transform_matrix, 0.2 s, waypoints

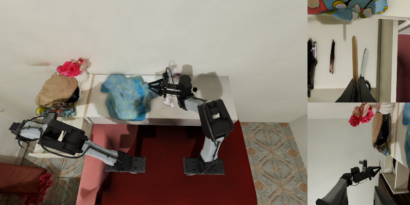R 372 82 320, 15 99 0, -2 0 -100, 29. L 171 597 172, 45 -3 -89, 5 -100 6, 4. Camera -106 47 1062, 46 2 -89, 3 -100 -1
right matrix: 0.989 -0.017 0.150 0.372 -0.150 -0.001 0.989 0.082 -0.017 -1.000 -0.003 0.320; gripper: 0.029
left matrix: 0.894 0.052 0.445 0.171 0.075 -0.997 -0.035 0.597 0.442 0.065 -0.895 0.172; gripper: 0.004

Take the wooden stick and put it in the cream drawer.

right matrix: 0.989 -0.017 0.149 0.372 -0.149 -0.001 0.989 0.082 -0.016 -1.000 -0.003 0.320; gripper: 0.030
left matrix: 0.905 0.008 0.425 0.161 0.017 -1.000 -0.018 0.614 0.425 0.024 -0.905 0.148; gripper: 0.000
